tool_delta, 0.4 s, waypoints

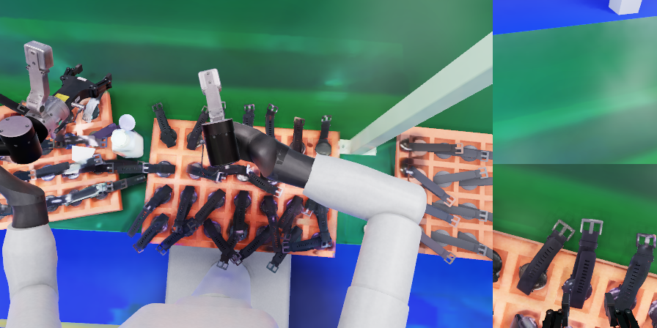R -64 919 200, -6 96 28, 98 0 20, 39. L -372 861 334, 27 59 76, 95 -3 -32, 71. Camera 1010, 0 99 13, 100 0 0

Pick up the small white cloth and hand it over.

R417608433508494460501
